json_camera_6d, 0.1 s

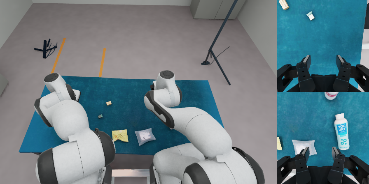R 132 99 1013, -2 56 83, 97 -18 14, 50. L -429 113 1010, -3 56 83, -3 83 -56, 55. Camera 1154, 3 -56 -83
{"right": {"position": [0.132, 0.099, 1.013], "rotation": [-0.228, -0.806, 0.546, 0.974, -0.178, 0.144], "gripper": 0.050}, "left": {"position": [-0.429, 0.113, 1.010], "rotation": [0.999, 0.046, 0.005, -0.035, 0.827, -0.562], "gripper": 0.055}}

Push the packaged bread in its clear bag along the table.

{"done": true}
